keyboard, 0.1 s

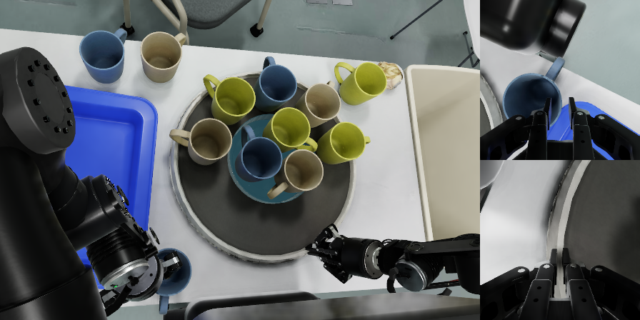R 378 835 -9, -34 94 10, -41 -24 88, 9. L 17 743 -69, 15 97 -21, -88 4 -47, 25. Camera 874, 24 95 22, 97 -24 0

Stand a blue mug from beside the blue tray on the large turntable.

R> x1 L> f8
